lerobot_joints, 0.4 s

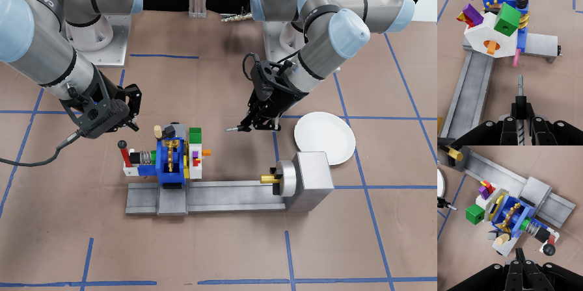R joints 93 -81 94 -97 -70 -30, 516 -124 247, -12 34 -93, 49 -79 -36, 0. L joints -88 -90 -123 -52 61 81, 456 128 165, 9 -49 -87, -98 -17 0, 14. Camera 869 17 792, -49 6 -87, 2 100 5
{"right_j1.pos": 92.9, "right_j2.pos": -81.2, "right_j3.pos": 93.7, "right_j4.pos": -97.1, "right_j5.pos": -70.0, "right_j6.pos": -29.7, "right_grip.pos": 0, "left_j1.pos": -87.5, "left_j2.pos": -89.7, "left_j3.pos": -123.5, "left_j4.pos": -52.3, "left_j5.pos": 60.9, "left_j6.pos": 81.2, "left_grip.pos": 16}

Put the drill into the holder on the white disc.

{"right_j1.pos": 85.8, "right_j2.pos": -81.9, "right_j3.pos": 96.4, "right_j4.pos": -94.6, "right_j5.pos": -60.7, "right_j6.pos": -30.6, "right_grip.pos": 0, "left_j1.pos": -89.8, "left_j2.pos": -93.2, "left_j3.pos": -116.3, "left_j4.pos": -57.3, "left_j5.pos": 60.8, "left_j6.pos": 84.1, "left_grip.pos": 0}
